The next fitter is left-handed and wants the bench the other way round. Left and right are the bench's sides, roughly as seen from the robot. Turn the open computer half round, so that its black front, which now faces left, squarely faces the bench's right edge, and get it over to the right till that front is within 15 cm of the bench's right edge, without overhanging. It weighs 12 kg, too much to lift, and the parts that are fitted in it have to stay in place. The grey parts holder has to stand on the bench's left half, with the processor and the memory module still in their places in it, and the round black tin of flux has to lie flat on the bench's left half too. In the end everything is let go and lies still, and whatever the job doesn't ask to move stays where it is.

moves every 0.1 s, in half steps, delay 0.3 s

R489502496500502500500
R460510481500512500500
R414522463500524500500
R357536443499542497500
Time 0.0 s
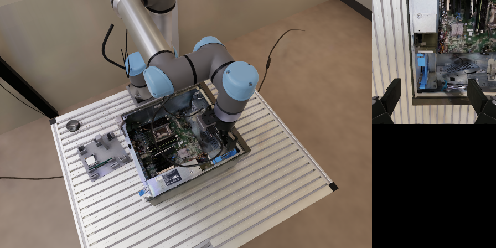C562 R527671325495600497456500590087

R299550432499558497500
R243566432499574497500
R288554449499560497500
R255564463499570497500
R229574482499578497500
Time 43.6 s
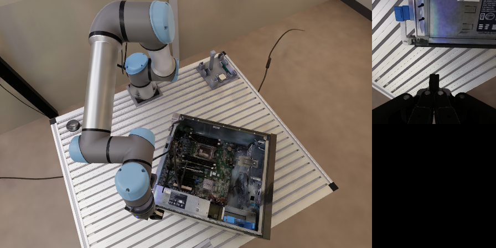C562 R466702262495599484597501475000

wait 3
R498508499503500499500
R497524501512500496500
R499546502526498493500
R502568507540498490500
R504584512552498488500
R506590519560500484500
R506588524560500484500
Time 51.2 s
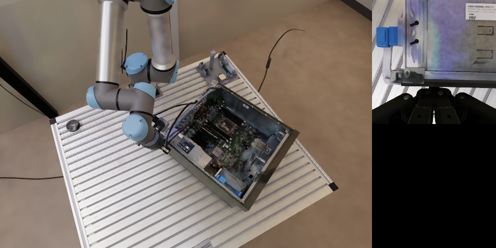C562 R475722338518596521576501435000

R522500549500508500500
R524502550500508500500
R526502550501508498500
R525502552503508499500
R525502552503508499500
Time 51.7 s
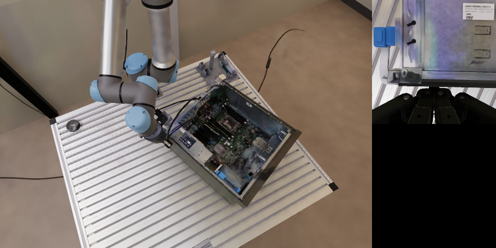C562 R477722344518596520573500431000

R523502547501508498500
R512498530501506498500
R501494513
R493458497
R485424488
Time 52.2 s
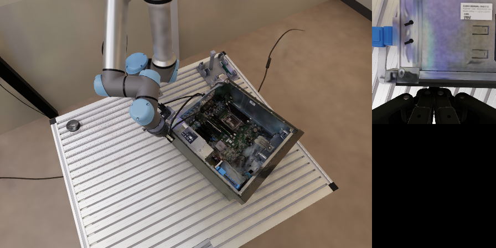C562 R480722350519596520570501429000

R481394482500500500540
R478376479499500502540
R477368481499500502540
R479366481499500502540
R483398487500500500540
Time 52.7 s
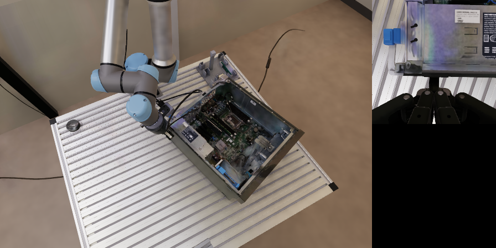C562 R479713350520596520569501428000

R488428491498500499540
R493458495498500499540
R496478499498500499540
R500500500500500500539
R500500500500500500524
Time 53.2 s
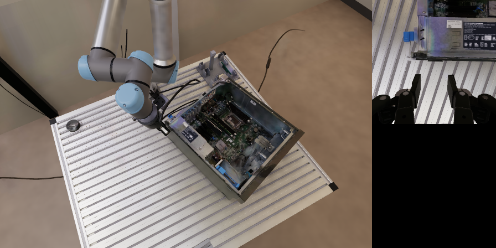C562 R476698348520596521569501428049

R500502500500500500511
R500502500500500500507
hold
hold
hold
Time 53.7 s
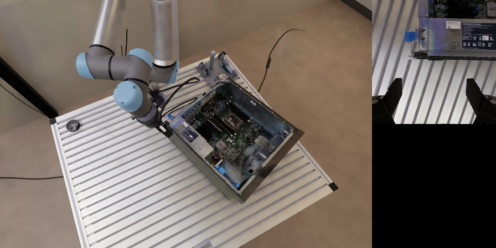C562 R476697348520596520569501428086

hold
R491506495500502500500
R467516481499512502500
R427530462498524506500
R377548440497540507500
R323568426496556511500
R268586425495572513500
R305570443496558511500
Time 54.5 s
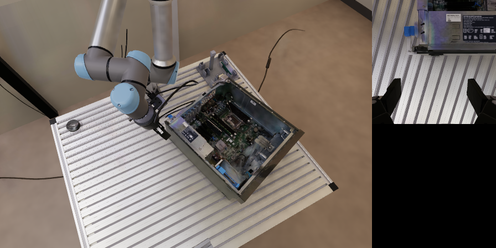C562 R472699345521596519566501425087

R270580458497568514500
R238590480496576516500
R286574489497564514500
R249584514498574516500
R226592546500582517500
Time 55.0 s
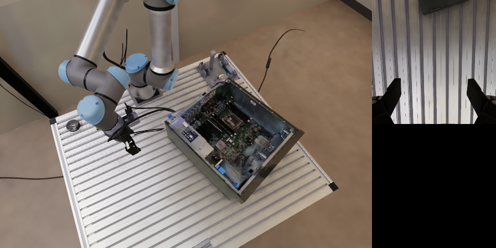C562 R439711335519598510536502407087

R277574546499568513500
R255582576501576515500
R249584608501582515500
R302568594501566513500
R296572621501572513500
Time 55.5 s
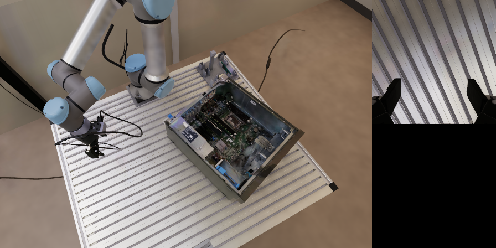C562 R405722337514599503501503400087

R305570642503572514500
R310570661503574514500
R356554631504558512500
R379550627503554510500
R404540611503546508500
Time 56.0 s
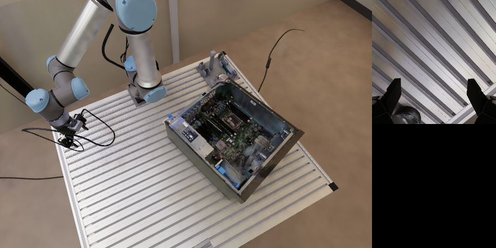C562 R372733353507600499464502407087

R427532590502536505500
R452522565502524505500
R472514541501514503500
R485508522501508503500
R494504511
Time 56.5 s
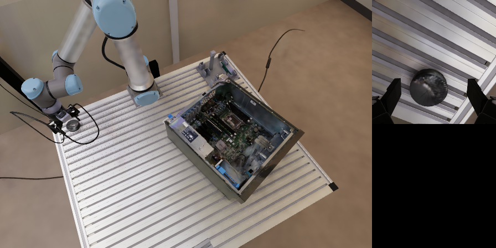C562 R353741372502600500439501421087

R498502506
hold
hold
hold
hold
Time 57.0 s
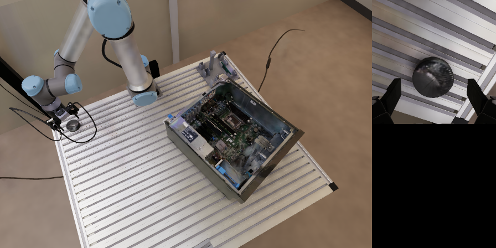C562 R351742375500600500436500423087

hold
R501506498
R501512498
R501518498
R501520498
R500522500
R500520500
R500520500
R500518500
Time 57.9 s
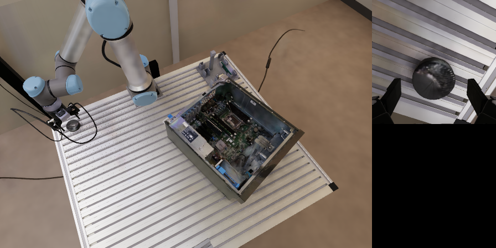C562 R351744375500600500436500423087

R500516500
R500514500
R500512500
R500512500
R500510500
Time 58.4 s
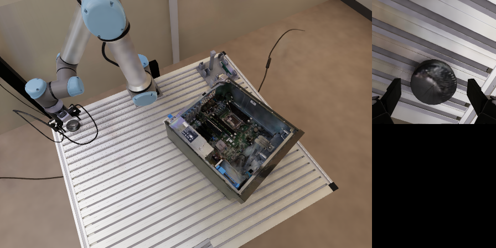C562 R351746375500600500436500423087

R500510500
R500510500
R500510500
R500510500
R500510500
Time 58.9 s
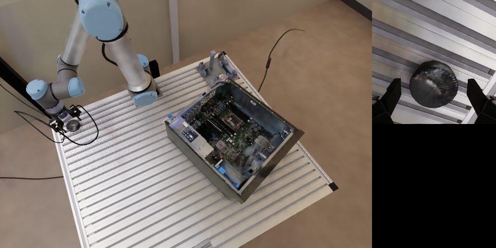C562 R351748375500600500436500423087

R500510500
R500508500
R500508500
R500508500
R500506500
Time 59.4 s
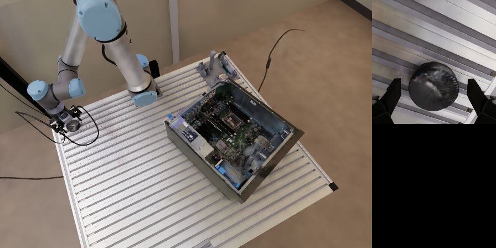C562 R351749375500600500436500423087

R500504500
R500504500
hold
R500502500501500498460
R501500498501500498460
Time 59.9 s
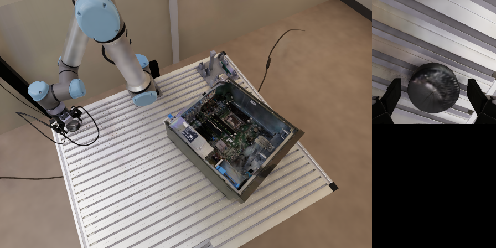C562 R351750375500600500436500423087

R501500498501500498460
hold
R500498500500500500460
R500498500500500500460
R500498500500500500460
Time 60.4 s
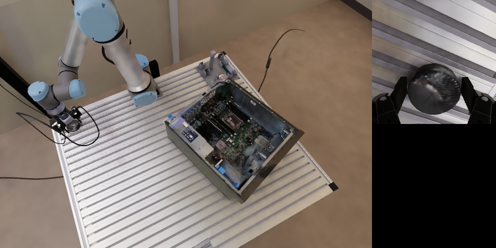C562 R351751375501600500436501423070

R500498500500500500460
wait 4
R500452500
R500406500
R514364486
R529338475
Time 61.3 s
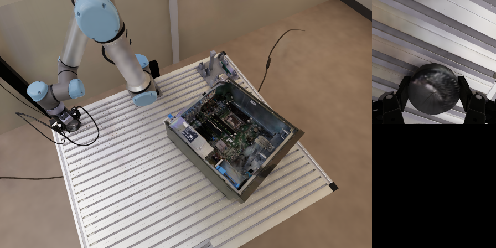C562 R351750375501600501436501423066

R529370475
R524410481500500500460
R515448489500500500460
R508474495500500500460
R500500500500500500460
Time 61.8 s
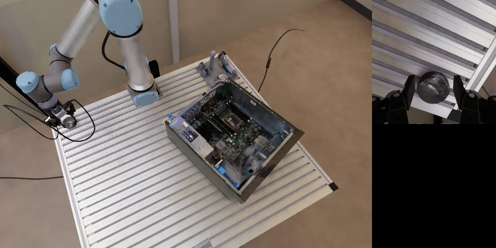C562 R353732373501600501436501423052

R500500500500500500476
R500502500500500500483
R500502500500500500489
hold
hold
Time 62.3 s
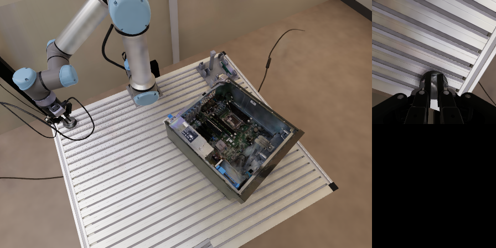C562 R355728372501600501436501423007

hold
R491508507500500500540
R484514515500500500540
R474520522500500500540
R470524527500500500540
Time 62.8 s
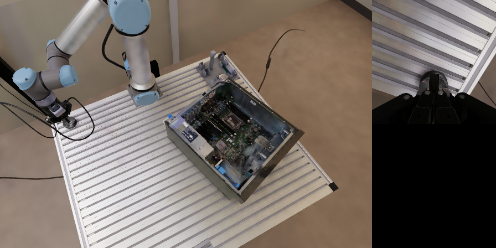C562 R355728372501600501436501423000

R468526528500500500540
R474522524500500500540
R476526523500500500540
R480532520500500500540
R480538520500500500538
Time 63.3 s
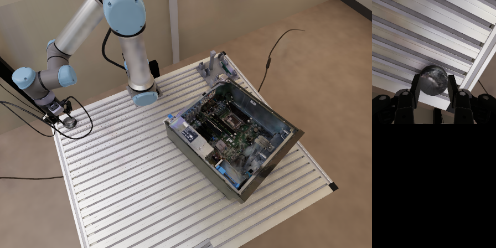C562 R351730375501600500436501423040

R480542520500500500524
R480540518500500500510
R486542514501500498507
R489542511
R493542508
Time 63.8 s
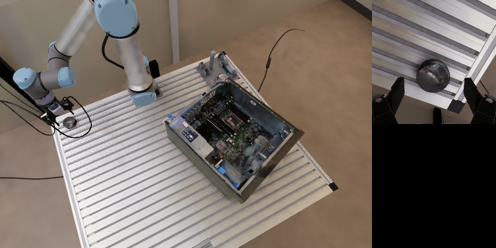C562 R347735378500600500436500423085

R495542507
R496538505
R498536506
R498532506
R499530504
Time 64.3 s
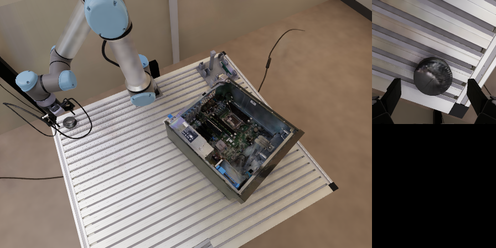C562 R346740379501600501436501423087

R499528504
R501524503
R501522503
R501520503
R501520503
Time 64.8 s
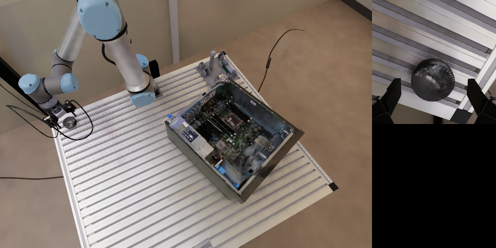C562 R345744380501600501436501423087

R501518503
R502516501
R502516501
R502514501
R502514501
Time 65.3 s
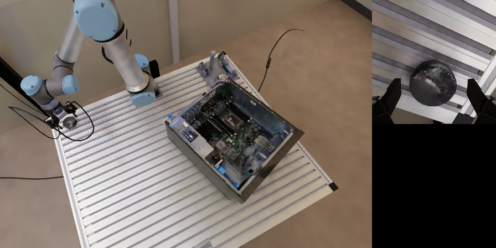C562 R345747380501600501436501423087

R502512501
R502512501
R502512501
R502512501
R502512501
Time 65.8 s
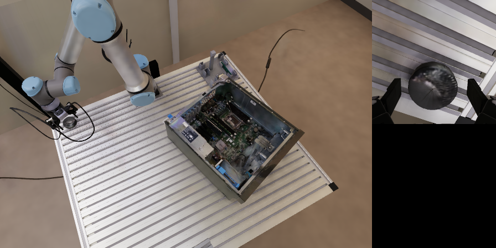C562 R345748380501600501436501423087

R502512501
R502512501
R502512501
R502510501
R502508501
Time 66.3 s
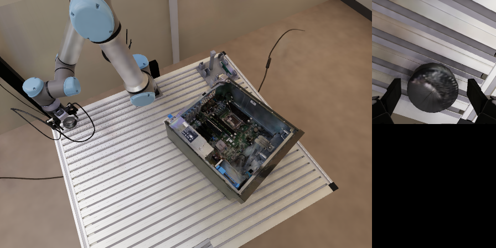C562 R345750380501600501436501423087

R502506501
R502504501
hold
hold
hold
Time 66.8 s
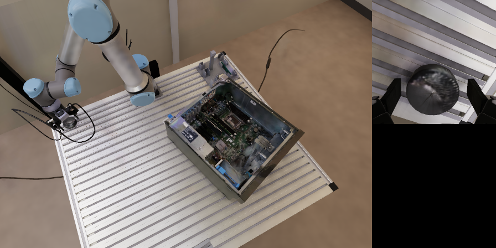C562 R345751380501600501436501423087

R499500502500500500460
R499500502499500502460
R499500502499500502460
hold
R498498499500500500460
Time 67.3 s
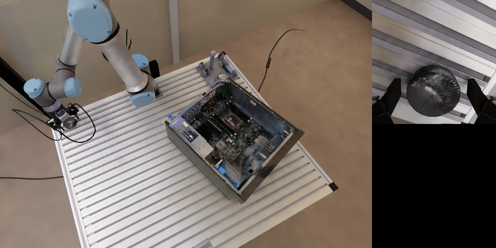C562 R346751380501600501436501423087

R500498500500500500460
R500498500500500500460
R500498500500500500460
hold
hold
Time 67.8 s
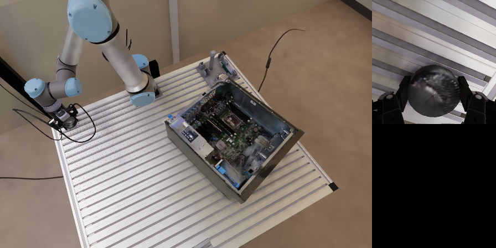C562 R346751380501600500436501423066

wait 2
R498452499
R498404499
R512362485
R527336474
R529370475
R525408480
R516448487
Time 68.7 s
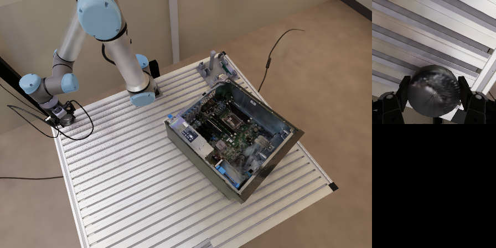C562 R346742380501600500436501423066

R509474493
R504488495
R501494498
R501498498
hold
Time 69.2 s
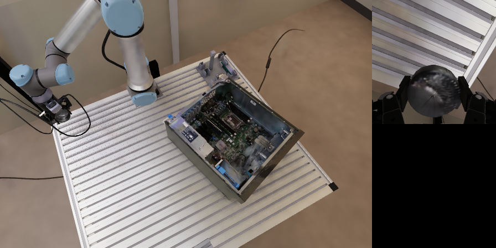C562 R349729377501600500436501423066

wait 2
R504500495
R517496479500496500490
R538488450500490500490
R567480420500482500490
R600468390500476500490
R635460365500470500490
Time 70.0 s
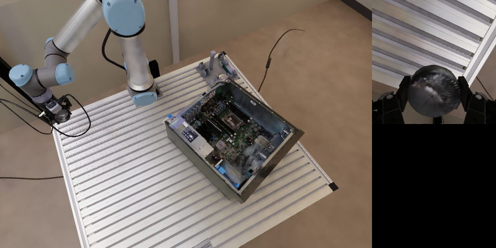C562 R350728376501600500436501423066

R673450350500464500490
R709444344500458500490
R671454381500466500490
R696450389500464500490
R724446399500460500490
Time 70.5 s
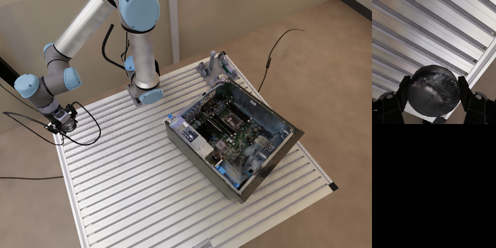C562 R369722356501600501449501414066

R683456424500468500490
R717450430500462500490
R745446447500460500490
R700456465500468500490
R728450480500462500490
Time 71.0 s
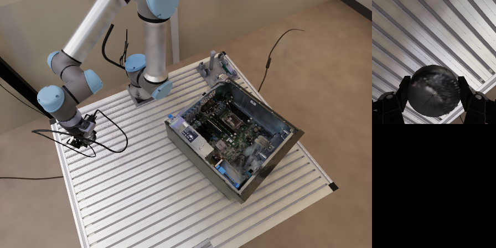C562 R396715341500600501465501406066

R744446501500460500490
R695456506500468500490
R713452525500464500490
R717452544500464500490
R727448563500460500490
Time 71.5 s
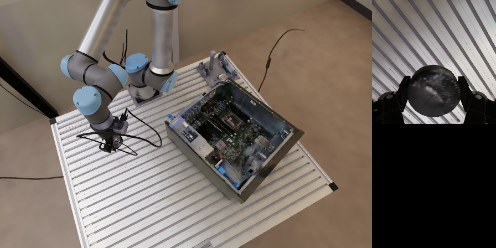C562 R433707336500600501485501401066

R725448579500460500490
R704452588500462500490
R674458589500466500490
R637466580500474500490
R598474563500480500490
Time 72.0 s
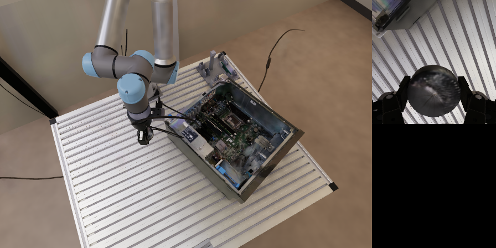C562 R466700343500600501505501400066

R561484542500488500490
R533490525500492500490
R517494513
R508498507
R503498503
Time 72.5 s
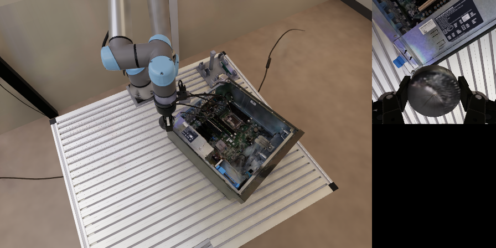C562 R482696353500600501516501401066

hold
hold
R506500500
R527498502500496500490
R559496503500490500490
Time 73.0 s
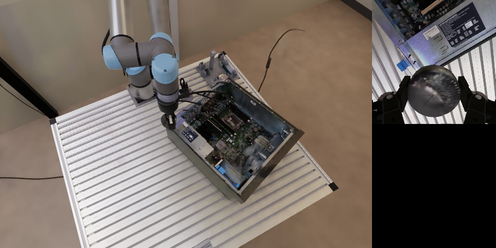C562 R483695354500600501517501402066

R599496510500482500490
R640494519500474500490
R681494535500466500490
R718496557500460500490
R746498585500456500490
R696502575500464500490
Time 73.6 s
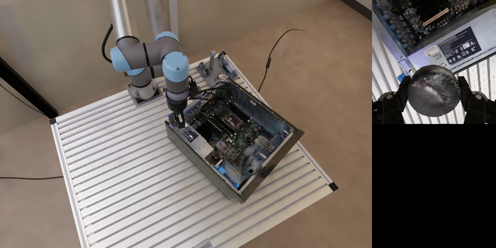C562 R494694355500600501524501403066

R709506603500462500490
R719510633500460500490
R673510613500468500490
R689514645500464500490
R692518676500462500490
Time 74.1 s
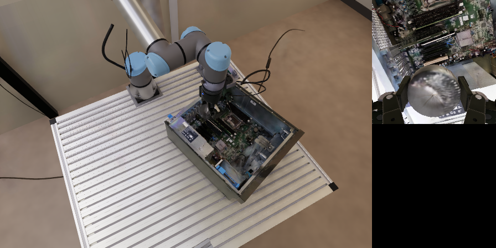C562 R526694366500600501543501410066

R652516646500470500490
R658520676500468500490
R650522692500468500490
R646526712500466500490
R610522668500474500490
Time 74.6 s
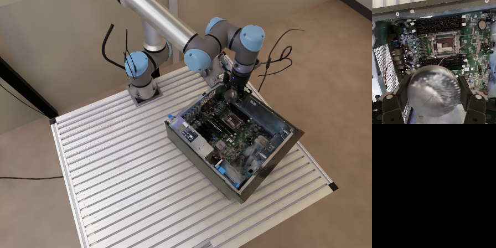C562 R554696388500600501560501420066

R595522662500476500490
R573520641500480500490
R555516613500484500490
R539512579500488500490
R523508547500494500490
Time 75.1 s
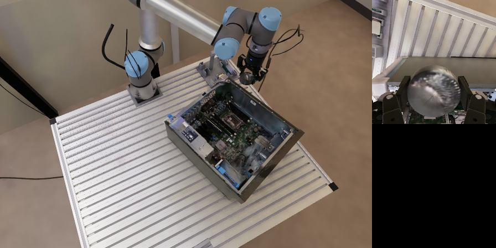C562 R573698415500600501571501430066

R512506524
R507504511
R503504503
R502504501
hold
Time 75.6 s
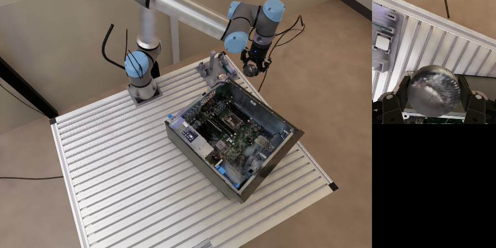C562 R579700426500600501575501434066

hold
R508524501
R524578505
R538652512
R543726523
R535696522
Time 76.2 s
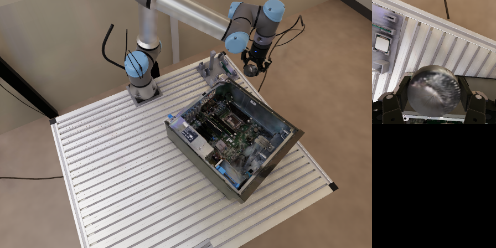C562 R580701427500600501575500434066

R524722528
R511714532
R501688530
R497636525
R494586515
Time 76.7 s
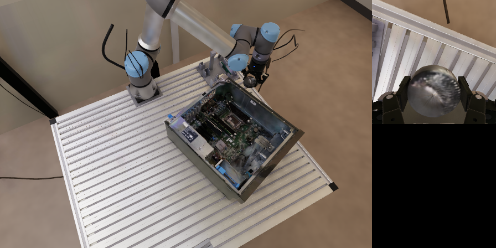C562 R586728429500600501575500434066

R495546509
R496522505
R497510503
R497506501
R497502501
